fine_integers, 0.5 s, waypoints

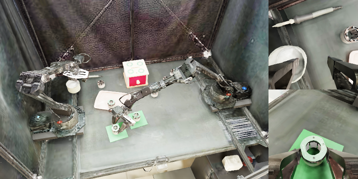R -102 200 31, -44 61 -66, 82 58 -1, 45. L 247 374 99, 35 -14 -93, -37 -93 0, 53. Camera -703 218 1040, 65 -13 -75, -20 -98 0
-10228,20016,3107,-10825,-20716,-4751,4478,24715,37360,9937,29622,-5681,5761,5300

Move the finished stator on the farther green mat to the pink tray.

-3926,21866,8731,-13866,-19250,-6315,3166,24706,37364,9918,29621,-5682,5763,5300
